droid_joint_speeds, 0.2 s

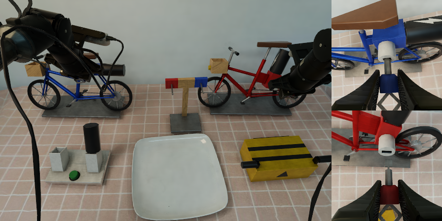R joints -1 110 -87 -5 48 0, 468 -318 137, 40 -8 -91, 2 -100 9, 24. L joints -6 114 -103 8 53 0, 513 260 176, 49 12 -87, -14 -97 -21, 24. Camera 15 16 541, 70 1 -72, 0 -100 -2

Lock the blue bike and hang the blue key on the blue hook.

[0.00, 0.00, 0.00, 0.00, 0.00, 0.00, 1.00, 0.24, -0.01, 0.03, -0.69, -0.03, 0.14, 1.00]
